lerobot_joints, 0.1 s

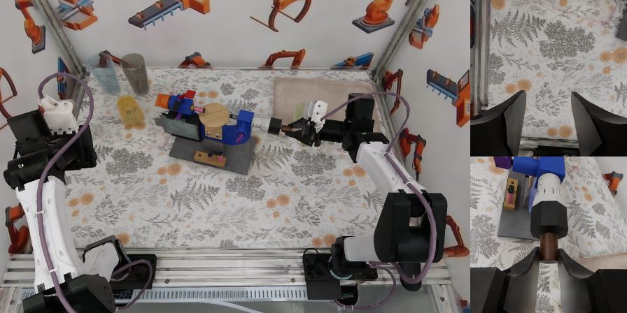R joints -1 79 51 -10 -66 -54, 338 -168 205, 34 91 -26, 92 -26 30, 20. L joints 23 54 61 -53 12 14, 237 376 234, 71 6 -71, 9 -100 0, 52. Camera -172 7 954, 49 -2 -87, -1 -100 2
{"right_j1.pos": -0.7, "right_j2.pos": 78.7, "right_j3.pos": 50.6, "right_j4.pos": -9.7, "right_j5.pos": -65.7, "right_j6.pos": -53.7, "right_grip.pos": 21, "left_j1.pos": 23.3, "left_j2.pos": 54.2, "left_j3.pos": 61.2, "left_j4.pos": -53.4, "left_j5.pos": 11.6, "left_j6.pos": 14.2, "left_grip.pos": 54}

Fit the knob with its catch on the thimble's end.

{"right_j1.pos": -0.1, "right_j2.pos": 78.9, "right_j3.pos": 50.6, "right_j4.pos": -9.1, "right_j5.pos": -65.6, "right_j6.pos": -53.6, "right_grip.pos": 0, "left_j1.pos": 23.3, "left_j2.pos": 54.2, "left_j3.pos": 61.2, "left_j4.pos": -53.4, "left_j5.pos": 11.6, "left_j6.pos": 14.2, "left_grip.pos": 55}
